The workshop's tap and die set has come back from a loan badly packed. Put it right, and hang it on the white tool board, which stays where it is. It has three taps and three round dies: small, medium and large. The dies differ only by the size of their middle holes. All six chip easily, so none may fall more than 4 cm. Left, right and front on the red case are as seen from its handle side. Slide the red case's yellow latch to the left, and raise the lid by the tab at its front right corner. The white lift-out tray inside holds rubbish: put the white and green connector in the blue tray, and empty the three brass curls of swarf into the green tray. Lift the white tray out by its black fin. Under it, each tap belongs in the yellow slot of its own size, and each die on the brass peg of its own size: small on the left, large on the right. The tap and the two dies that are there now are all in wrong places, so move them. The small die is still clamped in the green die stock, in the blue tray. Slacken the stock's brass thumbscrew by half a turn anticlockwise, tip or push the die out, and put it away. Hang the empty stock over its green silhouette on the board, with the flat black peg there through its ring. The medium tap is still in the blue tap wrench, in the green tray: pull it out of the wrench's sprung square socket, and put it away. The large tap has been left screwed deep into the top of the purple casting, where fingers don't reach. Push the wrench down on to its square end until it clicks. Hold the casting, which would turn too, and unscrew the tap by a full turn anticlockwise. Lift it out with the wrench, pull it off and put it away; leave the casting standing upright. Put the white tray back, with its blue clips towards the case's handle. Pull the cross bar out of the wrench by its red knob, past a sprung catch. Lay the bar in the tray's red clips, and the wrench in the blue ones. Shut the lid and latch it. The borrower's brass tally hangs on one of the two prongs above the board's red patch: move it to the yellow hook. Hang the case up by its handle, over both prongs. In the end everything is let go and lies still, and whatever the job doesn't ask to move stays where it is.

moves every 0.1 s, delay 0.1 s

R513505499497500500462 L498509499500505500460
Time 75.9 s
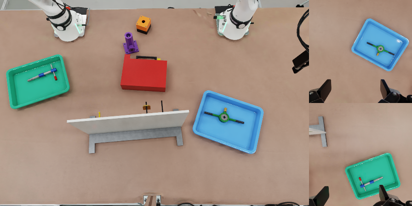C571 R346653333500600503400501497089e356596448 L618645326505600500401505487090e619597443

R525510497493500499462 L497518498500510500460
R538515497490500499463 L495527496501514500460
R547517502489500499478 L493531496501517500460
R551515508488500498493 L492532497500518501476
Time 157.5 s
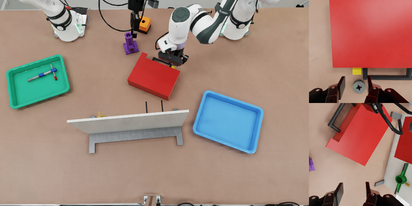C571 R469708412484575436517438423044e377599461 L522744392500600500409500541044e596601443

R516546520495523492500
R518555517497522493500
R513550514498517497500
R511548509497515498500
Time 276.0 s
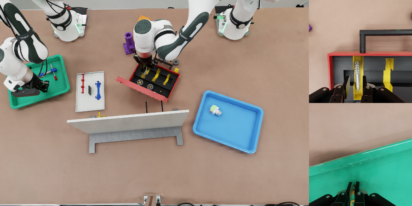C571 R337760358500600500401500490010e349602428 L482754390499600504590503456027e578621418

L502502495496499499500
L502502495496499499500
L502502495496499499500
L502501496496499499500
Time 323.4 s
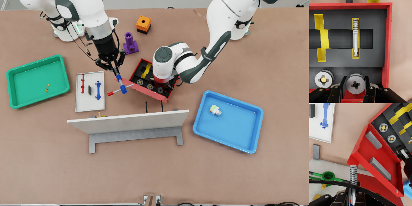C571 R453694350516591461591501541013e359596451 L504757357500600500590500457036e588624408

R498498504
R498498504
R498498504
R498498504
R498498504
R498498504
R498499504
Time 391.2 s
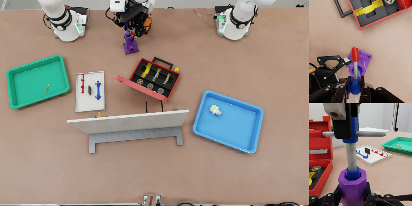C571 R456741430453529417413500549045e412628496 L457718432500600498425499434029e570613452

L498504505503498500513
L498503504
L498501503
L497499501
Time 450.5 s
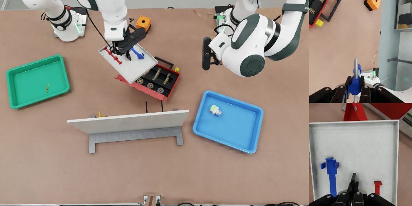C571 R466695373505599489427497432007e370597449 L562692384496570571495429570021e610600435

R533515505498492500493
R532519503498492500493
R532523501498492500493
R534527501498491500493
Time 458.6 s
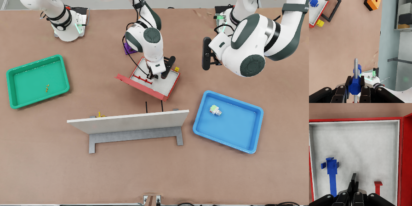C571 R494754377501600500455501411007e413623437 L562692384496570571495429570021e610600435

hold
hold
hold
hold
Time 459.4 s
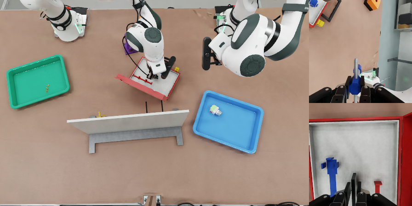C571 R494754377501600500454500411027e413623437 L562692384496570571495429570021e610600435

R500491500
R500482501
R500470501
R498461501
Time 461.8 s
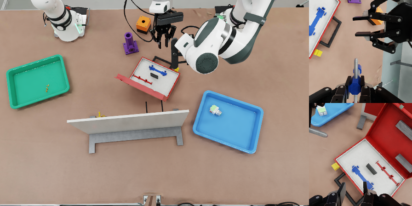C571 R506715400503585447407483467036e400607463 L531704391497572569496431572021e599604429

R491491517496507494500 L452518500503497500490
R490492515496507494500 L453518500503497500490
R490492513495507494500 L453518499502497500490
R490493513496506495500 L456517500502498500490
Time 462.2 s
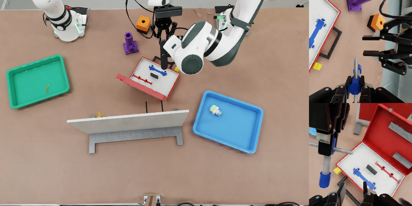C571 R506713402503581441404487477036e399607465 L521708393497572570496430572021e595607426

R490495512498504496500 L464514499502498500490
R490497510498503496500 L468512498502497500490
R490498508498503496500 L471510498502497501490
R490499508498503496500 L473509498502497501490
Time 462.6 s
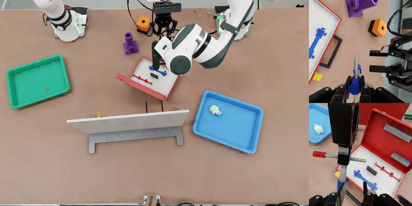C571 R507711403504577436402491483036e398607467 L514711394498572569496431572021e591610423

R490500508499503496500 L475509498503497500490
R490500508499502497500 L476509499503497500490
R490500508499502497500 L476509499502497500490
R490501508499502498500 L477510499502497500490
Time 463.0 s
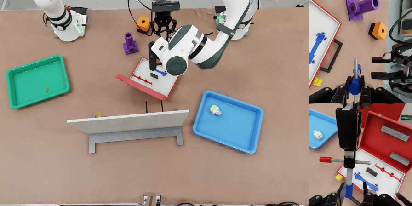C571 R506711404504575434401494487036e398607468 L511712394498572570496430572021e590611422

R491501508499502498500 L477509499502497500490
R491501507498504496500 L480508499502497500490
R492501506496505494500 L482507498502497500490
R492503506497504495500 L484506498502497500490
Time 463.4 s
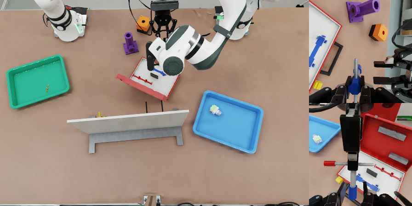C571 R506710404504572431400498492036e398607469 L509713394498572569496430572021e589612422

R492504507498502498500 L485506498502497500490
R493505506 L486506498503497500490
R494504505 L486506498503497500490
R494504504 L488506498502498500490
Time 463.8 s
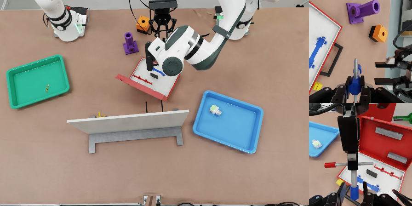C571 R505710405504570429400500495036e398607470 L507713394497571570495430571021e588613421

R494504504 L492505498
R495504504 L496502499
R497503504
R499502502 L501497499
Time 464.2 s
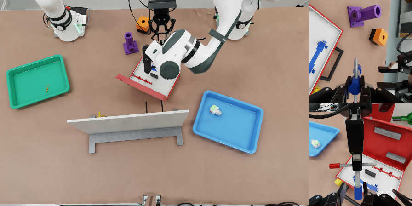C571 R504711405503570429400499494036e397607470 L504715394496570571494429570021e586615419

L503497500
L503497501
L504498502
L503498502
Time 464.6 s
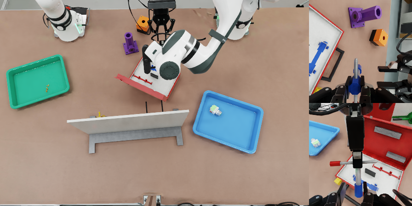C571 R504711405504570429400500494036e397607470 L504715393496570571494429570021e586615419

L503498503
L503497503
L503497502
L503497502
L503498502
L503498502
L503499502
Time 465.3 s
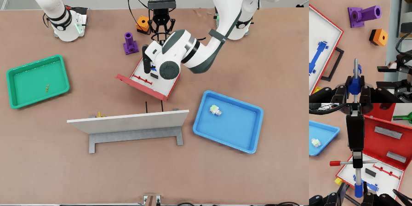C571 R504711405504570429400500494036e397607470 L504714393496570571494429570021e586615419

L502500502
L502501502
L501501501
hold
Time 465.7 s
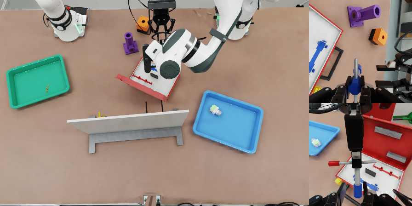C571 R504711405504570429400500494036e397607470 L505714394496570571494429570021e586615420

hold
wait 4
R500504494
R500508487501500499500
R500511483
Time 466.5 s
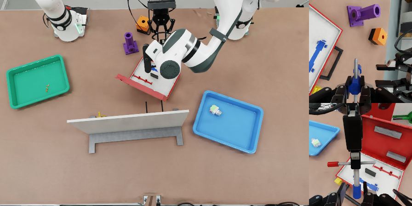C571 R504711404505571430400501494036e397606470 L505714394496570571494429570021e586615420

R500513481
R501510486
R503510488
R505510490
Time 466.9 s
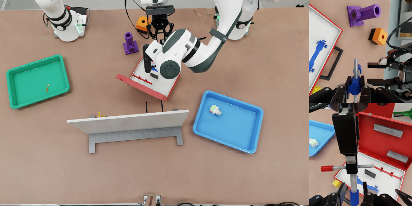C571 R503714401505573432400502495036e397606468 L505714394496570571494429570021e586615420

R506510489497499501500
R506509490497500501500
R506510489496500501500
R507511488496500501500
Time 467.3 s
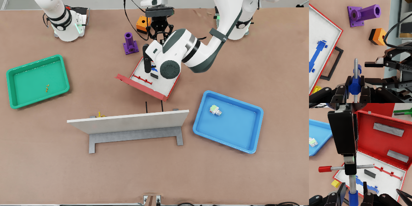C571 R502715400505573432400503495036e398607468 L505714394496570571494429570021e586615420

R507512487496499501500
R508512486496500501500
R507510488496500501500
R507507490496500501500
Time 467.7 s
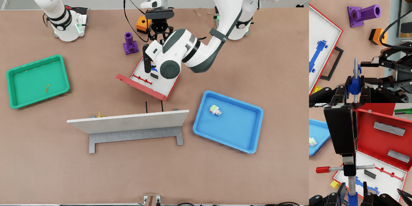C571 R502717398505573432400502495036e399607468 L505714394496570571494429570021e586615420

R508505492496500501500
R508504492496500501500
R508504492496500501500
R508504492496500501500
R508503493496500501464
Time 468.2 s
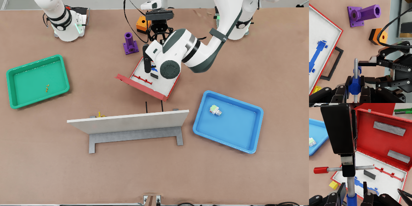C571 R502718398505573432400502494036e400608468 L505714394496570571494429570021e586615420

R508501493497500500464
R506500495498500500465
R504499496499500499480
R501498498500500499487
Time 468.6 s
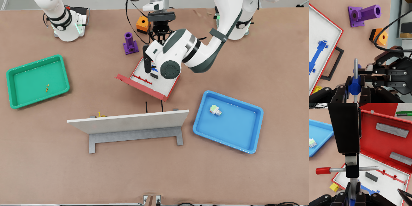C571 R504719396505571430400501494013e402610469 L505715393496571571494429570021e586615420

R500498499500500499487 L499499502
R500498500500500499487 L499499503
R500498500 L499499503
R500498500 L499499503
R500498500 L499499503
R500498500 L499499503
R500498500 L499499503
R500498500 L499499503
R500498500 L499499503
R500498500 L499499503
R500498500 L499499503
R500498500 L499499503
R500498500 L499499503
R500498500 L499499503
R500498500 L499499503501500500515
R500498500 L499499503501500500515
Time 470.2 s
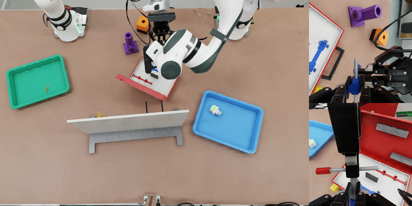C571 R504719396505571430400501494013e403610469 L505715393496571571494429570021e586615420

R500498500 L499499503501500500515
R499498500 L500500502500500500508
R498499502 L502501500
R498500504 L503501498
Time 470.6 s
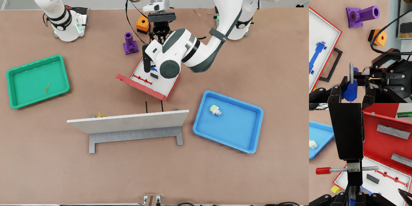C571 R505718395506571430400502494013e403610469 L504714394496570571495429570036e586615420

R498500505 L503501498
R497500504 L503501498
R497500502 L503501498
R496501501 L503501498
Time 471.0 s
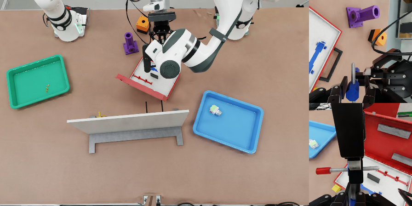C571 R505718396506571430400502493013e403610470 L504714394496570571495429570036e586615420

R496501500 L502500498
R496501500 L502495493
R497501501 L503489488
R498501501 L511488488
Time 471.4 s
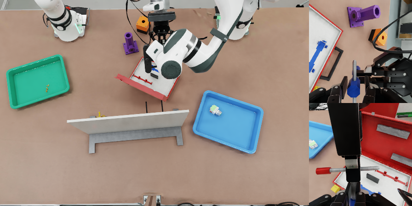C571 R505718396505571429400502494013e403610470 L505714393495570571494429570036e587614420

R498500501 L518489490
L523492494
L524495498
L523498501501503499500
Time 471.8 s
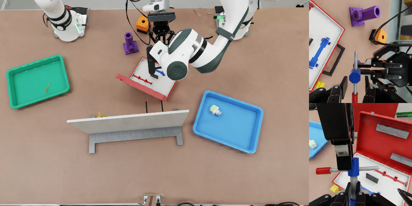C571 R504719395505571429400501494013e403610470 L509711390493571571492429570036e589613420

L518499502500503499500
L516500502500504500500
L515500501500504500500
L516500501500504500500
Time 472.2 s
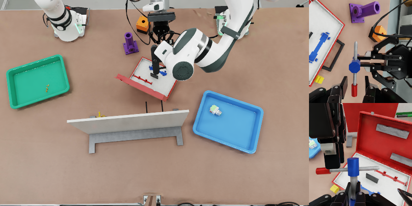C571 R504719395505571429400501494013e403610470 L513710391493570571492429570036e591611421

L516500500500504499500
L517500500499503499500
L515500500499504499500
L512499500499504500500
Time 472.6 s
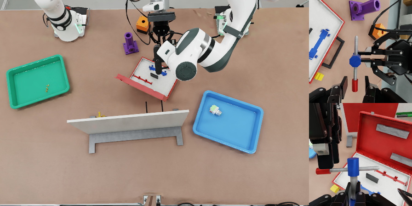C571 R504719396505571429400502494013e402610470 L516711391493570571492429570036e592610422

L509500500499504500500
L507500500500503500500
L506501499500503500500
L505501499500503500500
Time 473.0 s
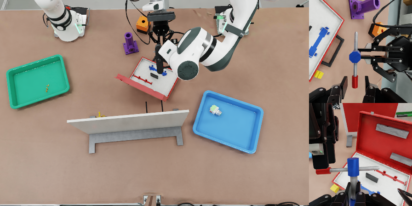C571 R504718396505571430400502494013e402609469 L517710391493570571493429570036e593610423

L505501499500503499500
L503500500
hold
hold
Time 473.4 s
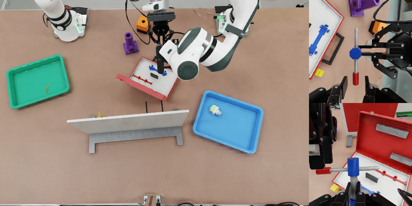C571 R504718396505571430400502494013e402609469 L518711391496570571494429570036e593610423

L498499499
L498499498
L498499498
L498500498
L498500499
L498501499
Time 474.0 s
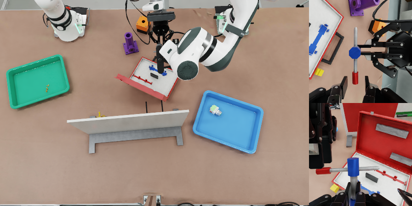C571 R504718396505571430400502494013e402609469 L518710391496570571494429570036e593610423

L498501499
L498502500
L499502500
L499502500
L499502500
L499502500
L499502500
L499502500
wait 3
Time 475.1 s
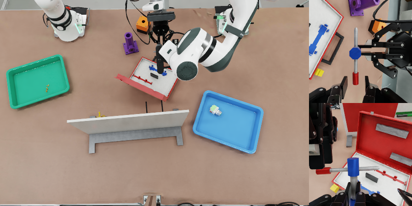C571 R504718396505571430400502494013e402609469 L518711391496570571494429570036e593610422

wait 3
L500502502
L500504504
L500506506500501500500
L500508507
L500509508
L501510508
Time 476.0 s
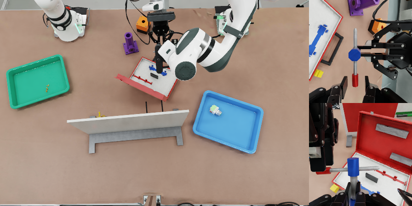C571 R504718396505571430400502494013e402609469 L518711392497570572495428569036e592611422

L502508507
L502507505
L502506503
L502505502
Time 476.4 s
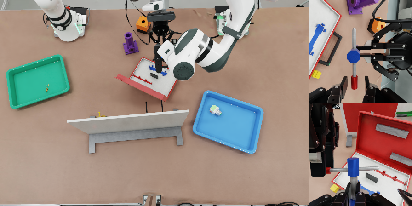C571 R504718396505571430400502494013e402609469 L518712393498569572495428569036e592611422

L501505502
L501505502
L502504502
L502501503
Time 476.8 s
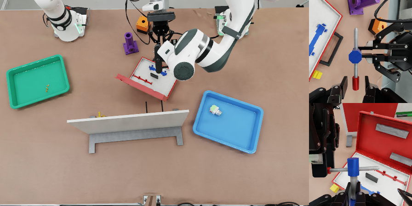C571 R504718396505571430400502494013e402609469 L518714393497570572494428569036e592611422

L502499502
L501497502
L501495501
L501495501
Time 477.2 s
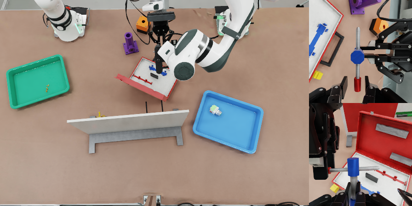C571 R504718396505571430400502494013e402609469 L518715393497570571494429570036e592610422

L501496501
L501498501
hold
hold
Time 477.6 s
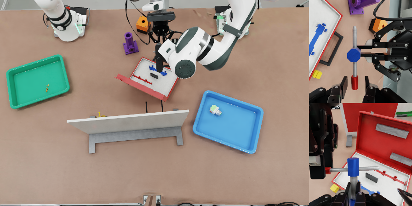C571 R504718396505571430400502494013e402609469 L518713394497570571495429570036e592610423

hold
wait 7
L498500500
L498500500500500501464
L498500500500500501464
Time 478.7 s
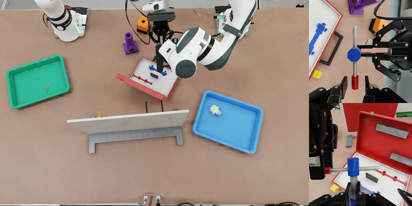C571 R504718396505571430400502494013e402609469 L518713394497570571495429570035e593610423

L499501500500500500466
L499501500500500500483
L500501500500500500488
L500501500500500500488
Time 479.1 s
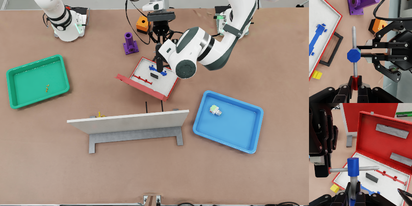C571 R504718396505571430400502494013e402609469 L518713394496570571495429570012e593610423

L500501500500500500488
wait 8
R496500500 L506500500
R491500499 L513500501
R487500499 L519500501
R482500499 L525499502
R478500500 L530499503
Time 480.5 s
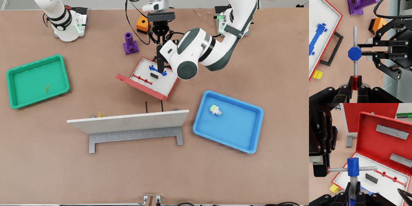C571 R503719395505570429400500493013e402609469 L520714393496570572496428570012e593609423

R476499501 L532497504
R479497503502502498490 L525495505
R479496505503502498490 L523494506
R478495506503501498490 L522493506498502499490
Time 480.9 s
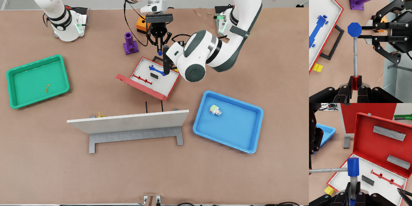C571 R501720394504569428400499493013e401609469 L526715393494569572495427569012e595608424

R477495506503501498490 L522494505498502499490
R478496506503501498490 L519494505498502499490
R481497506503502498490 L519494505497502498490
R485497508503502498490 L519494504497502498490
